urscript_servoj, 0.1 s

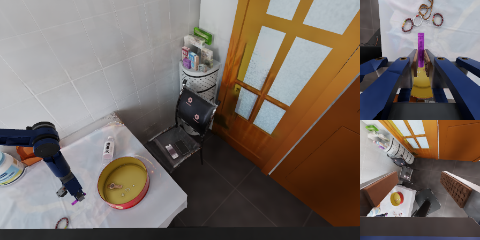R joints 98 -44 -148 -57 -145 -83, 247 -510 760, 55 0 -84, -54 -76 -36, 75. L joints 38 29 -103 105 -56 -15, 266 433 260, -11 10 -99, 66 75 1, 10. Torso joints 387. Base. Camera 26 1 1013, 66 1 -75, 0 -100 -1
servoj([1.7056, -0.7668, -2.5784, -0.9931, -2.5295, -1.4433]) # right
rq_move(1) # right
servoj([0.6589, 0.5078, -1.8022, 1.8277, -0.9838, -0.2585]) # left
rq_move(220) # left
set_torso([0.387])
set_base([0.000, 0.000, 0.0000])

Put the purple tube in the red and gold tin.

servoj([0.6014, 0.5245, -1.7881, 1.7895, -1.0195, -0.2513]) # left
rq_move(242) # left
set_base([0.000, 0.000, -0.0014])
